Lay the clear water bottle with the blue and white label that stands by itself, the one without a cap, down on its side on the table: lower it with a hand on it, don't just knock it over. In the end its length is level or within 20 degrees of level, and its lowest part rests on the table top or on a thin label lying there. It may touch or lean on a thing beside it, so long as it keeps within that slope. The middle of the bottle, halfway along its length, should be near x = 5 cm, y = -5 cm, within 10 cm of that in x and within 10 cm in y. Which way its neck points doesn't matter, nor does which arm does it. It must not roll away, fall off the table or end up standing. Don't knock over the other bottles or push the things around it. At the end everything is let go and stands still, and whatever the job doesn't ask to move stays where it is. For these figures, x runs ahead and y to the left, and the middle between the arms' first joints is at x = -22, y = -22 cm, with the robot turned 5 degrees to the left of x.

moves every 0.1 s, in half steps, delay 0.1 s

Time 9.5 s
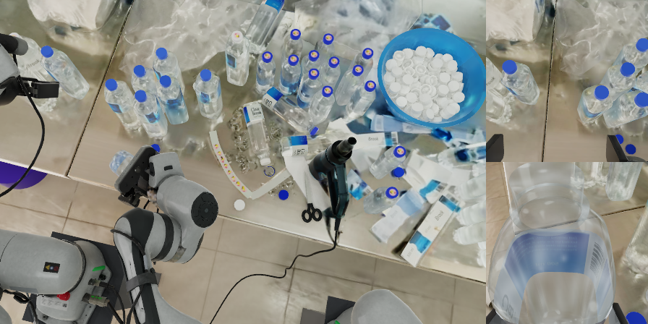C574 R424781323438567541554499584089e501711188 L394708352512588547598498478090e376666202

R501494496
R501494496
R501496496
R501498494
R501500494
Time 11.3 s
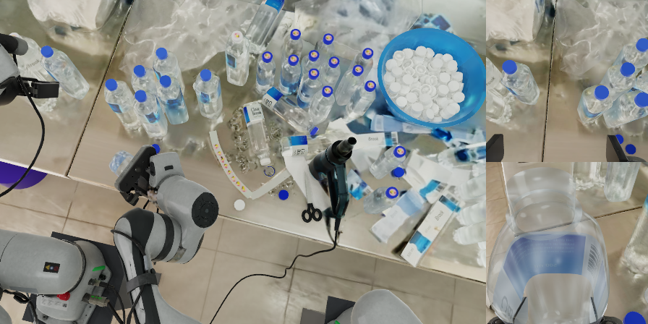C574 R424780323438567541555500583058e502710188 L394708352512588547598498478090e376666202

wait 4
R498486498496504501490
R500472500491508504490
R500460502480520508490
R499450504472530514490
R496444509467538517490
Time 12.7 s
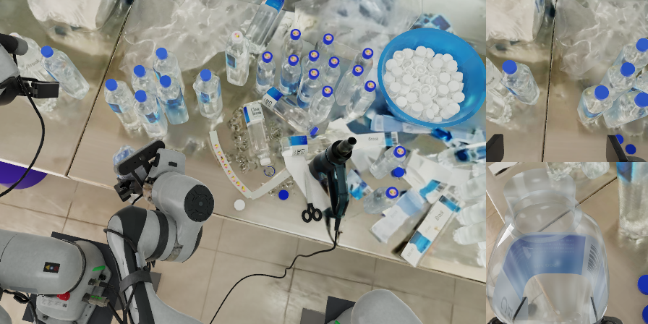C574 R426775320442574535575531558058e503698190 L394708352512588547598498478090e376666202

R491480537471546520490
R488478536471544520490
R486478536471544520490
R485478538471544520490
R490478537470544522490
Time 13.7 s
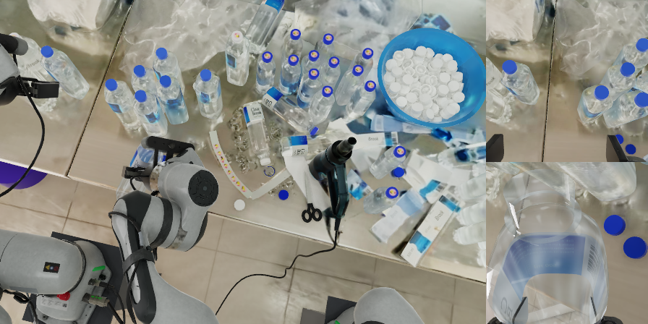C574 R431779322446579530582557497058e504689198 L394708352512588547598498478090e376666202

R526488520469544520490
R529488517469544520490
R527488515468544521490
R528490513466544521490
R528490511466544521490
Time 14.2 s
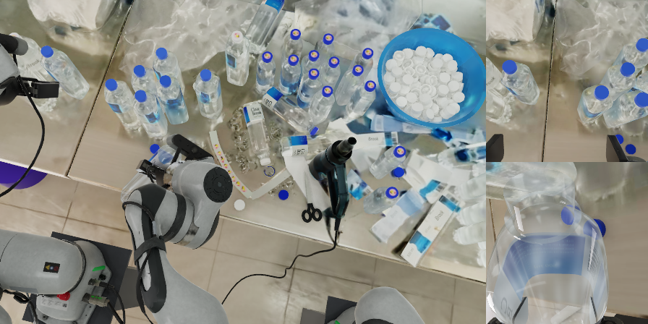C574 R440783320447581525570559461058e506683201 L394708352512588547598498478090e376666202

R528490511466544521490
R528490511466544523490
R526490512468546523490
R525490514467546525490
R521490515467546525490
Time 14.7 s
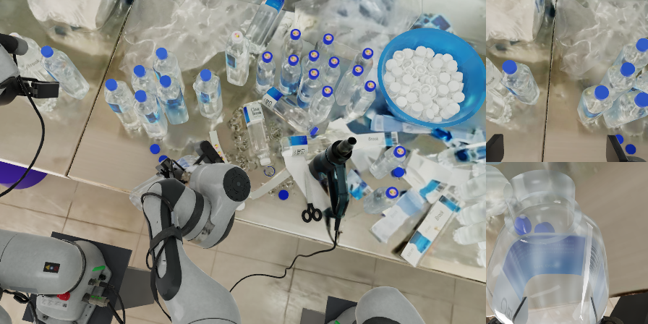C574 R450787317447582521552551432058e509677204 L394708352512588547598498478090e376666202

R519490517467546527490
R514492520467548527490
R512494521469548528490
R509496523469548528490
R504498526469548526490
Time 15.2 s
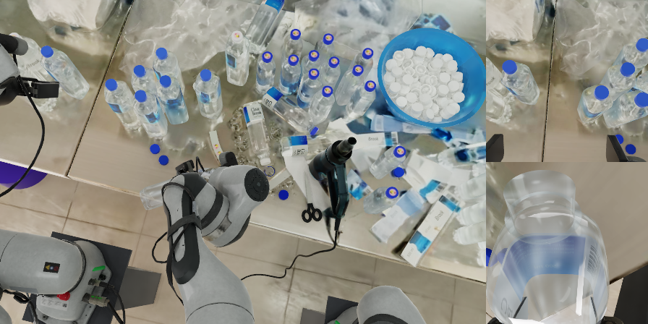C574 R457792314444581516528536411058e511672208 L394708352512588547598498478090e376666202

R502500527469548526490
R495498532469548526490
R492498533469550528490
R488494536467550527490
R485494540467550525490
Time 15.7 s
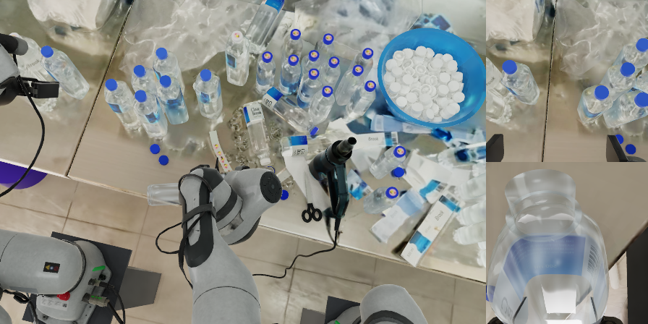C574 R460797312441579513503518402058e511670213 L394708352512588547598498478090e376666202

R484490542472544522490
R482486543479540520490
R482488543488530516490
R480490543495522513490
R478490540500516510490
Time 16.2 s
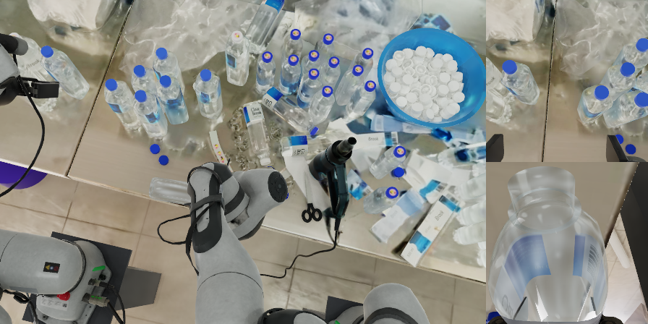C574 R461800312437577511483501401058e512669218 L394708352512588547598498478090e376666202

R479496538502514509490
R479500538502512509490
R481500539503512507490
R483502537503510507490
R483502537503510505490
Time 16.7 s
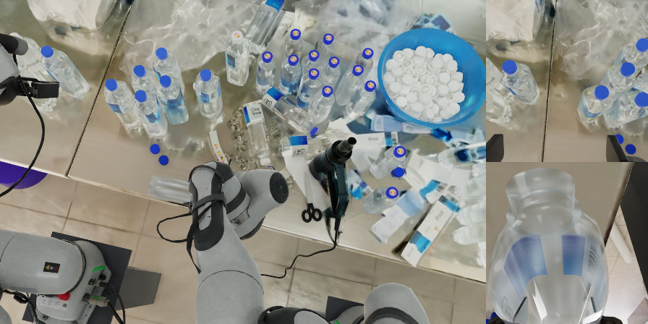C574 R460800312436576512481499402058e512669218 L394708352512588547598498478090e376666202

R483502537503510505490
R483502537503510505490
R483502537503510505490
R486502536503508503490
R488502532503506503490
R491502529504504501490
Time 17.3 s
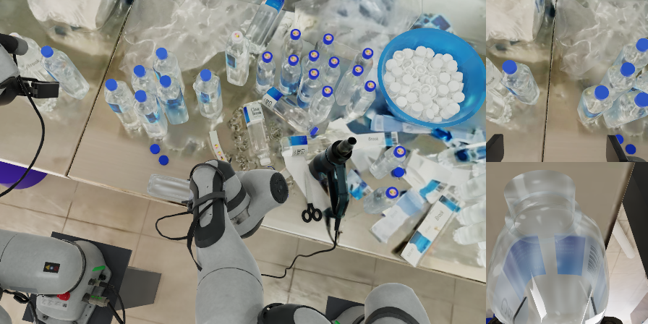C574 R459800313434574513479498402058e512670220 L394708352512588547598498478090e376666202

R494502525504504499490
R497502524
R498502518
R499502514
R500502508
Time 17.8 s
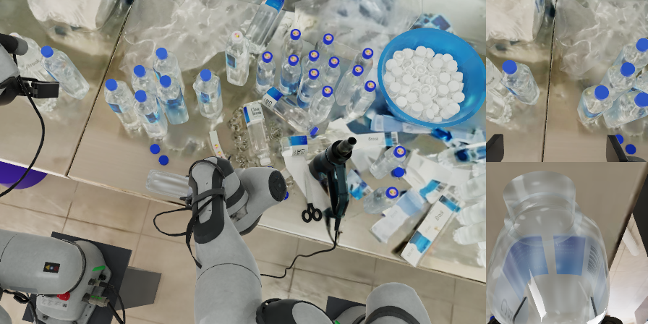C574 R458800316434574515477499403058e511670221 L394708352512588547598498478090e376666202

R501502504
R504502501
R504502499
R504502499
R504502499500500500531
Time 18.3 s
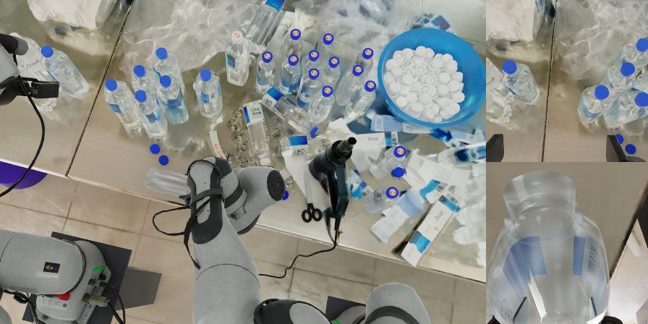C574 R458800317435574515477500403058e511671221 L394708352512588547598498478090e376666202

R504502499500500500531
R504502499500500500531
R505502497500500500525
R501500494500500500513
R497498493
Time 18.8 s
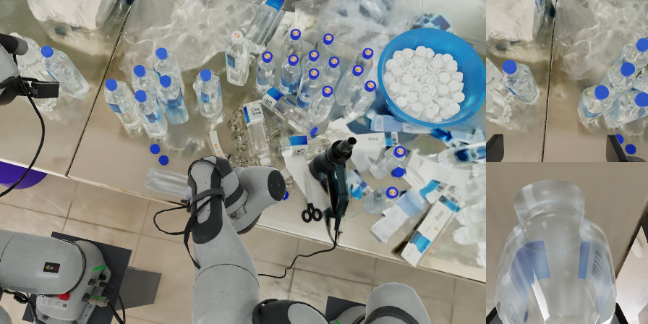C574 R459800318435574516476501403088e510672221 L394708352512588547598498478090e376666202

R496496491
R498496491
R497496493
R501496496
R503498497
R502498498
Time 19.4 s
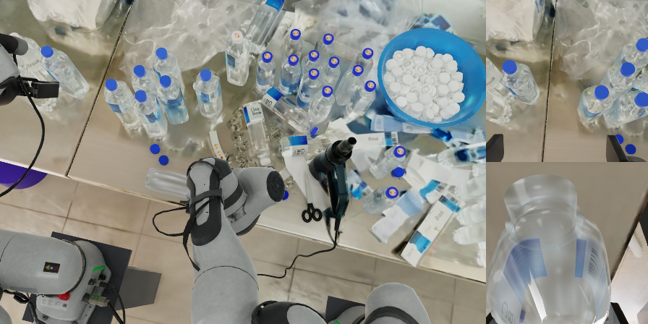C574 R458800317435574516477501403089e511671219 L394708352512588547598498478090e376666202

R518472494
R533446489
R549406483
R556376472
R547380466493496503500
R536398461491496504500
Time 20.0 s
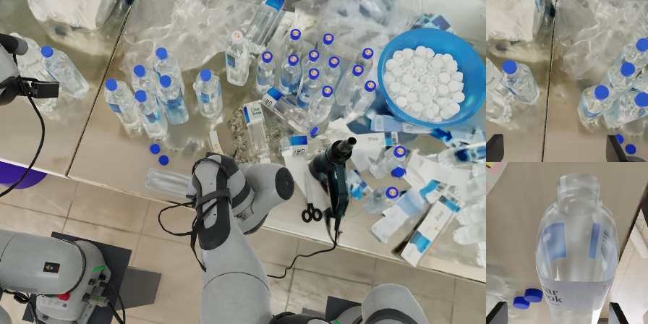C574 R465786319437575520475505403089e517664217 L394708352512588547598498478090e376666202

R523440462491496504500
R515472469491496502500
R509492478494496501500
R508502483497494497500
R507502489499494496500
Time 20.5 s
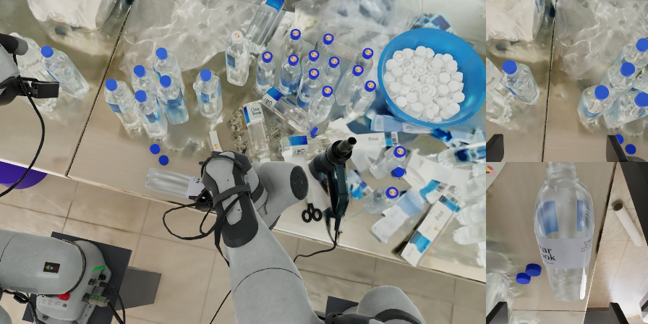C574 R467778316434573518474500403089e528654217 L394708352512588547598498478090e376666202

R506502491499494496500
R504500493498494498500
R501498494
R499496496
hold
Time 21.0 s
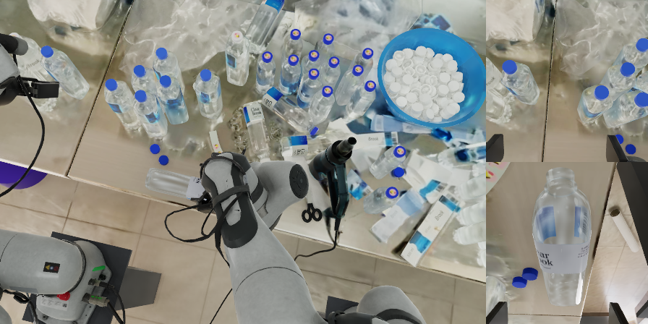C574 R468778314435574516477501403089e529653218 L394708352512588547598498478090e376666202

hold
hold
R502502502
R501504504
R501504504
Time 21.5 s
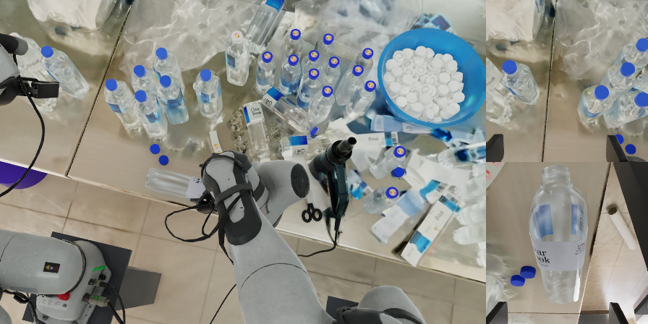C574 R468778314434574515477499403089e531652219 L394708352512588547598498478090e376666202

hold
hold
hold
hold
hold
hold
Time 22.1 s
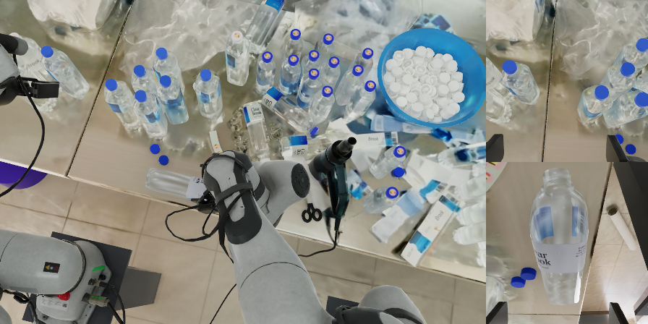C574 R468778314434574515477499403089e531652219 L394708352512588547598498478090e376666202

hold
hold
hold
hold
hold
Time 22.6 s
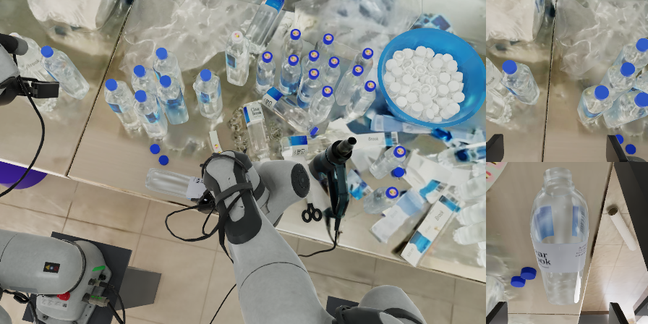C574 R468778314434574515477500403089e531652219 L394708352512588547598498478090e376666202

hold
hold
hold
hold
hold
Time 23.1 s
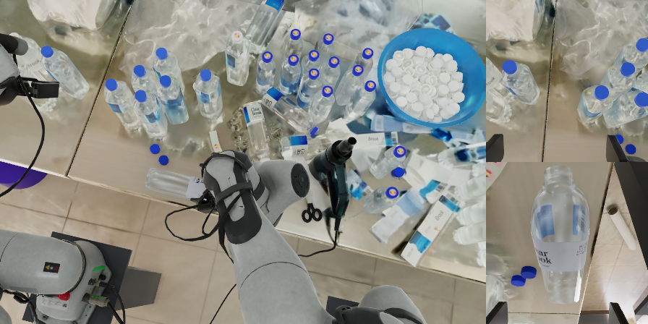C574 R468778314434574515477500403089e531652219 L394708352512588547598498478090e376666202

done
